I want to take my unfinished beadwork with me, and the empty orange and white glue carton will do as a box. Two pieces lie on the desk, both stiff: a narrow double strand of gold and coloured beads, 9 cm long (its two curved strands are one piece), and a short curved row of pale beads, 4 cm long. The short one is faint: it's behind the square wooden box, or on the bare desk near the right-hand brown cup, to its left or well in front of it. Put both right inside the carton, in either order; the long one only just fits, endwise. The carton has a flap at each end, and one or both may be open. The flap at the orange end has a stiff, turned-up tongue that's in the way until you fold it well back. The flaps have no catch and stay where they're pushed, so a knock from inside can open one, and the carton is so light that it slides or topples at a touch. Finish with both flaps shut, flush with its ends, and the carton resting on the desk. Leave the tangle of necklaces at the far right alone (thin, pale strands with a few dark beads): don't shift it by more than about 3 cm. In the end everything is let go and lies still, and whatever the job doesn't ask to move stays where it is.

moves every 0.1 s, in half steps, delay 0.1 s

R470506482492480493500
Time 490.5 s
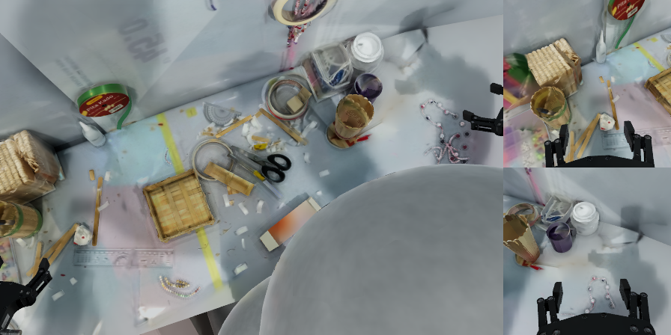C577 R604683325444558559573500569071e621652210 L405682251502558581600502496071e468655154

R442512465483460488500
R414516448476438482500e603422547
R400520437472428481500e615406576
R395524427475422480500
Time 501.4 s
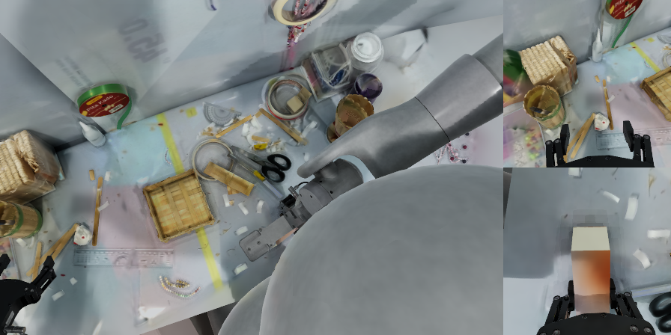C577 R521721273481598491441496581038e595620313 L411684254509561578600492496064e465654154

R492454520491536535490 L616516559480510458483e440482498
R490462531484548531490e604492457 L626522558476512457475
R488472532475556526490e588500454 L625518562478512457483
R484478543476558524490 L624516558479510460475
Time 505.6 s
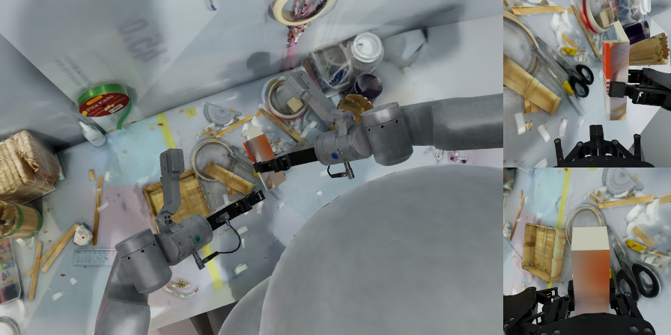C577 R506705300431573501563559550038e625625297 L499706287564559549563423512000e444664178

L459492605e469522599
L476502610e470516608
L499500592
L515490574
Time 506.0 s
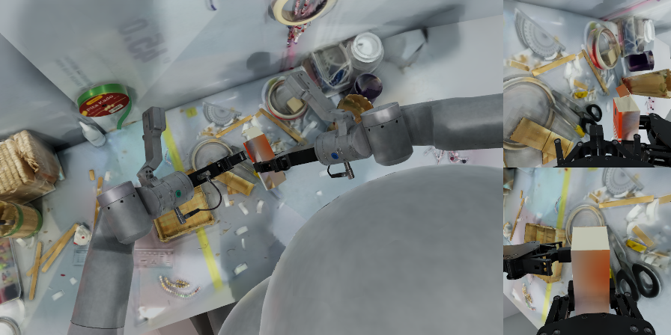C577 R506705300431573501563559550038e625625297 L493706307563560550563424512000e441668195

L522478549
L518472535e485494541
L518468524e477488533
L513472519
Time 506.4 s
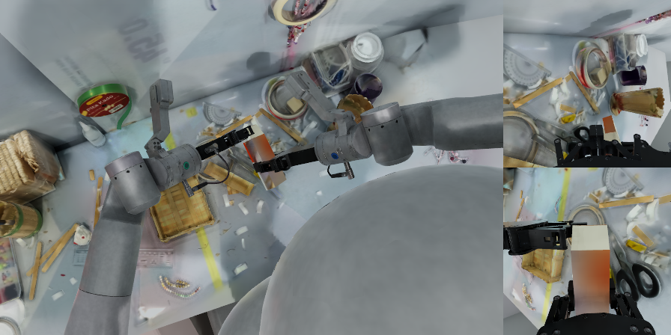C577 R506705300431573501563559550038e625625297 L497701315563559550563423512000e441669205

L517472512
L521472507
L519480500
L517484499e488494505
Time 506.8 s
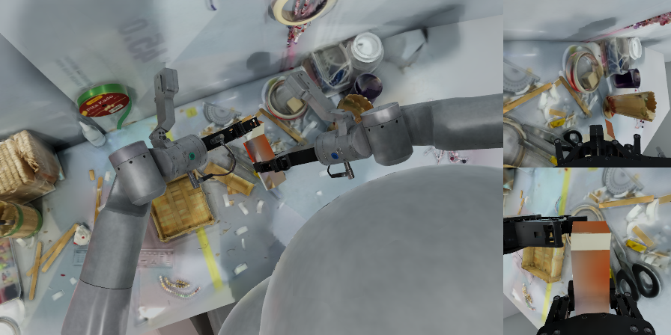C577 R506705300431573501563559550038e625625297 L501697316563560550563423511000e440669208

L509492499e486492504
hold
hold
hold
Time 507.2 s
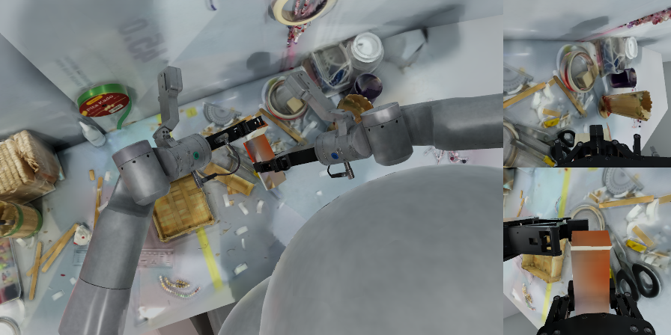C577 R506705300431573501563559550038e625625297 L502696316563559550563423511000e438668208

hold
L490486491501502503500
L478474483501506503500
L464474468506516508514
L455478457509524511507
R501488490503492516490 L451496441516540517511e429442478
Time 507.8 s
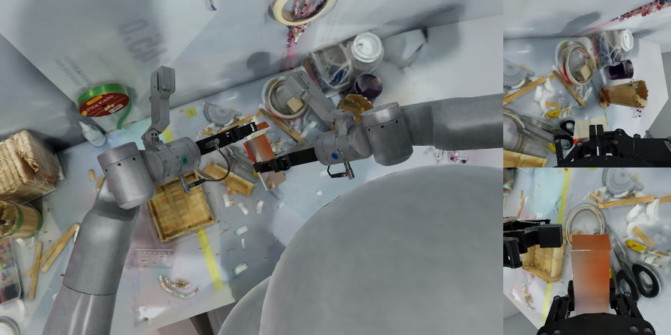C577 R506705300431573501563559550038e626624296 L497691309566560545567426501008e431663205

R504476480508484530490 L451512430520552523506e424432481
R516478476506482533490 L448524419519556527515
R516478476508482534490 L450526417518556524511
R517482480509484532490 L452526414517558526517e428398490
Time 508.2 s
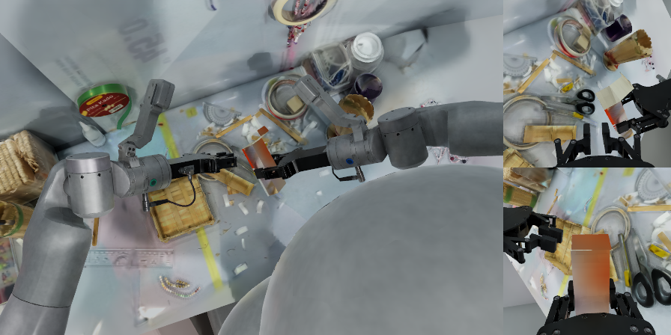C577 R506698295416553494539568562038e631623292 L488693295570565528571439464020e418649202

R515480478509482532490 L448526412519560527512e435396492
R513480477508482534490 L449526415519558527517
R513480479508482534490 L457526417519556525512
R513480477508480534490 L462528419519556525507
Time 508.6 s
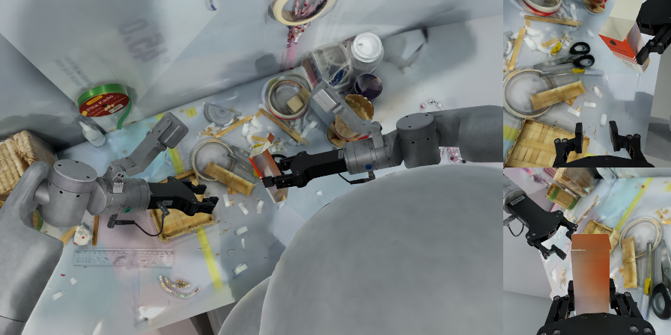C577 R508692290406531484512570570038e633623289 L478699278565575509557460428040e409633200

R510478476510480535490 L466530420519556525500
R510478476510482535490 L470530422518556522500
R508478473508480534490 L471530420518556522500
R507484477506484527490 L473532420518556522500
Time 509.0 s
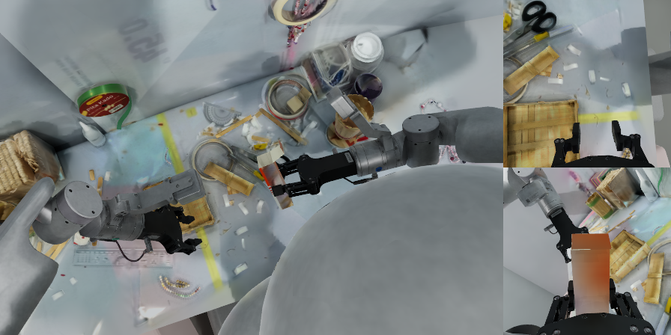C577 R510687285404508472483565575038e631626290 L471705262552586497527481406041e406625195

R503488484506488521490 L475532419518556522500
R502494492503494511490 L477532419518556522500
L476532415518556522500
L482526429513546519500
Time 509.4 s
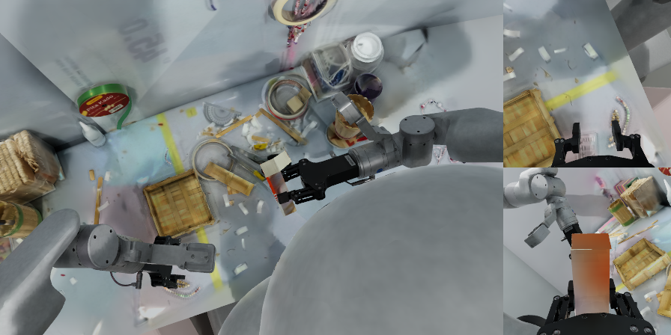C577 R511685283406500467474561575038e629629291 L465712247533594493488497401041e406619190

L489520442510534514500
L497510470505518506500
L500504485
hold
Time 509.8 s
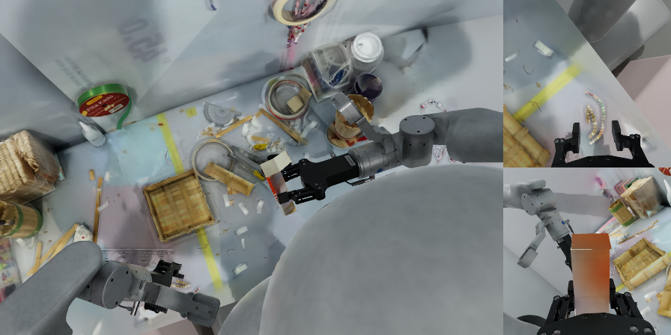C577 R511685283406500467474561575038e629629291 L464715239526596492473500404041e406615187

hold
hold
L505512497503498505500
L509526497503498509500
L518534491501498511500
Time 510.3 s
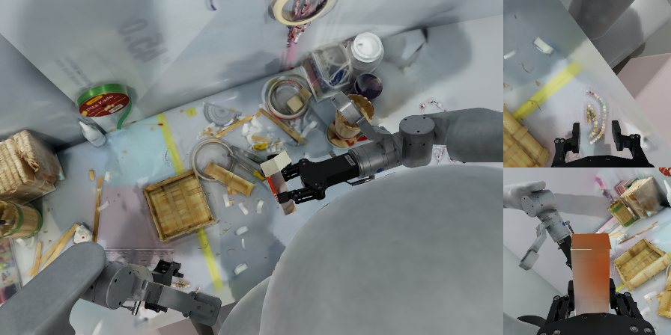C577 R511685283406500467473561575038e629629291 L464717239523597494474500404041e406618188

L519538493503498511500
L515530492
L511524493
L501518498
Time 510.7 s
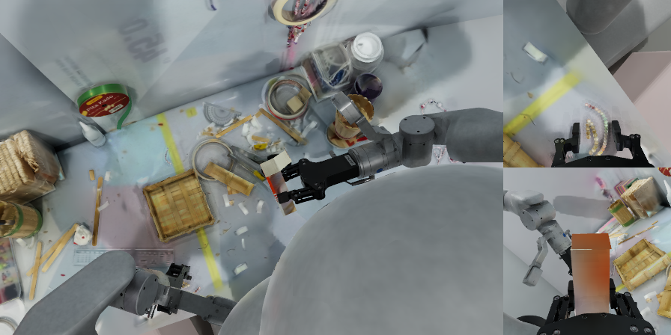C577 R511685283406500467473561575038e629629291 L466723238518598496474500403041e407623190

L500514500
L500508500
L500504500
L500502500500500500460
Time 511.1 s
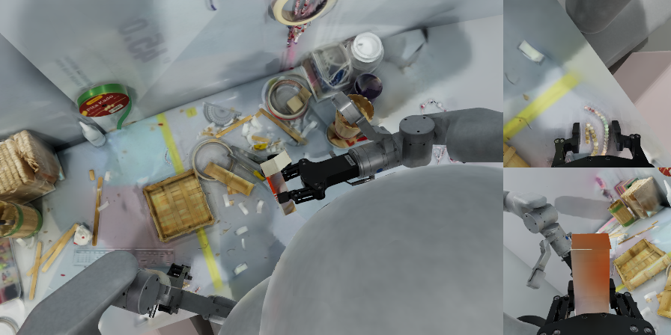C577 R511685283406500467473561575038e629629291 L466725238518598495475500403041e407624190

L500502500500500500460
L500502500500500500470
L500500500500500500471
L500500500500500500471
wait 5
L504486508499496496490
L507470517497494491490
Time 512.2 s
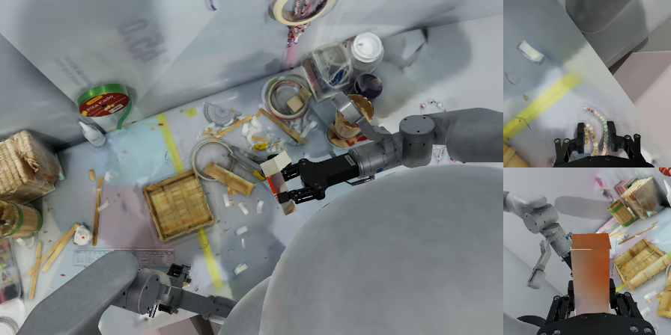C577 R511685283406500467473561575038e629629291 L467725238520598495476500403030e407623190

L508448534497490482490
L513436546496486478490
L512430562492478464490
L519426573490470451490
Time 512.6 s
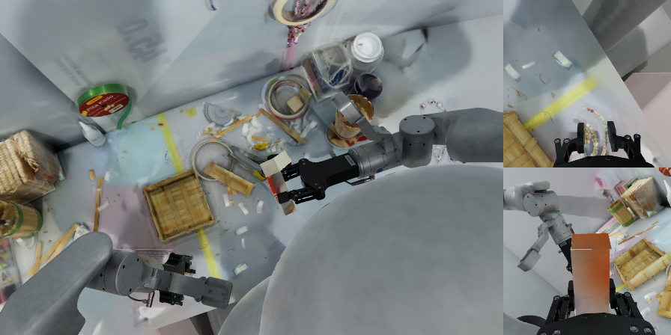C577 R511685283406500467473561575038e629629291 L473712245540591492485498401030e406621190

L512426581489466448490
L515426578487468448490
L517426579489468446490
L520426577489466446490
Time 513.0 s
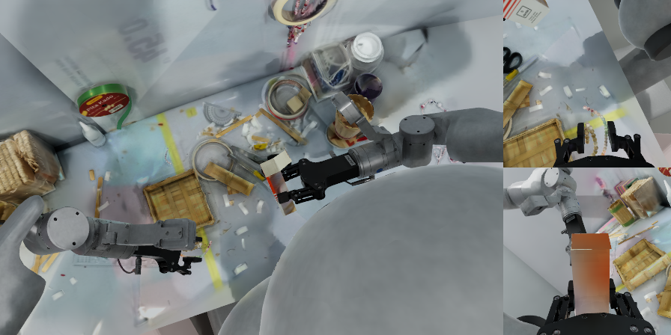C577 R511685283406500467473561575038e629629291 L477696261574567498507489401030e406622193

L521428574488466446490
L524428572486468445490
L522428572486468445490
L524426572486468445490
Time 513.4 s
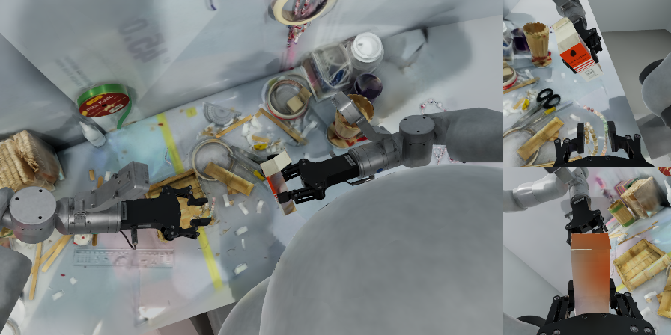C577 R511685283406500467473561575038e629629291 L482680276593533514524473407030e407628196

L525428568486468445490
L525430567486470445490
L532442560487472448490e523554501
L541450557488472450490e528558498
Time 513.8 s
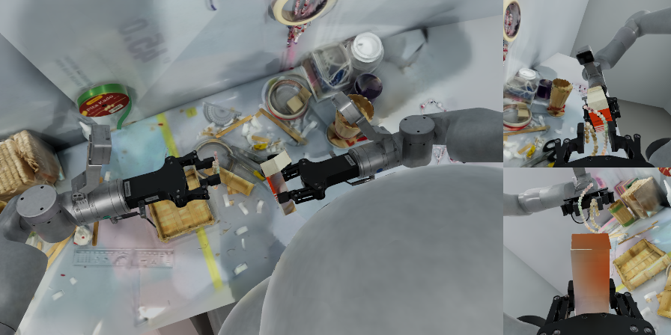C577 R511685283406500467473561575038e629629291 L487666291594498534529454416030e410636197

L555466544490478459490
L565478533494482467490
L557484524494486473490
L550492515494492479490
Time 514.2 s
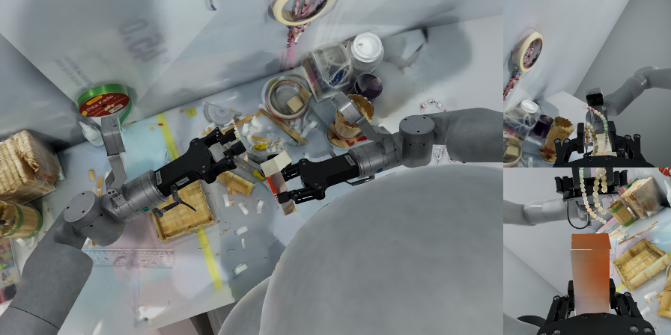C577 R511685283406500467473561575038e629629291 L498661299585478548528441424030e415646198

L525494508499496491490
L510496501e512514495
Le506508494
hold
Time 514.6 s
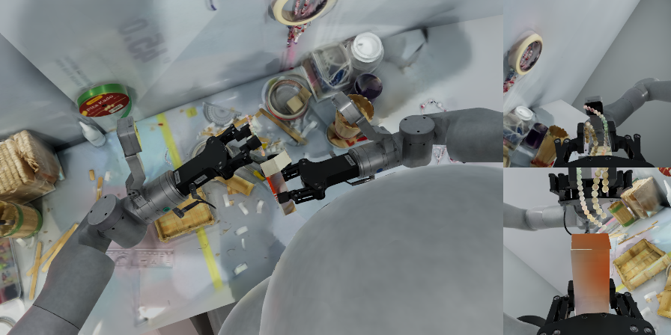C577 R511685283406500467473561575038e629629291 L501661300583475550527439425030e418650198

hold
hold
L502498494
L505500491
L508506488501500498490
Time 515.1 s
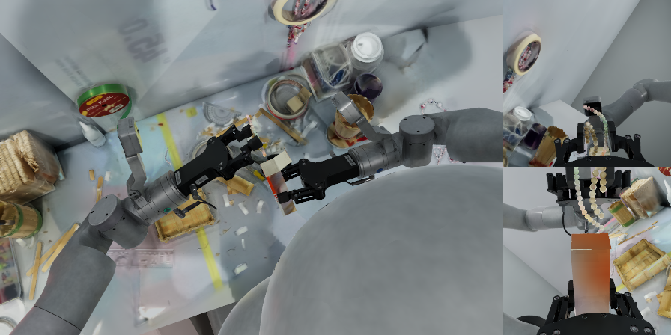C577 R511685283406500467473561575038e629629291 L502660299583475550527439425030e419650198

L509512486
L512522481
L513532479
L513536477
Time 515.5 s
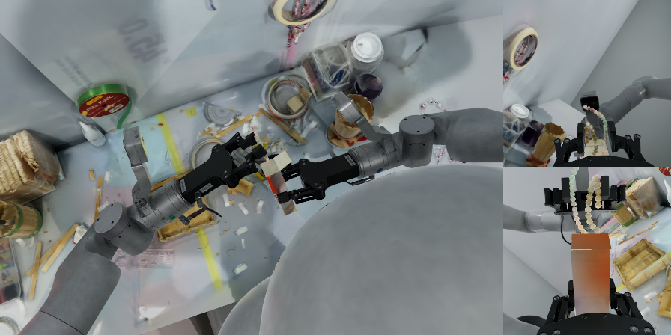C577 R511685283406500467473561575038e629629291 L504664296583474550527440425030e420651196

L513536477
L512528481
L511522485
L505512491
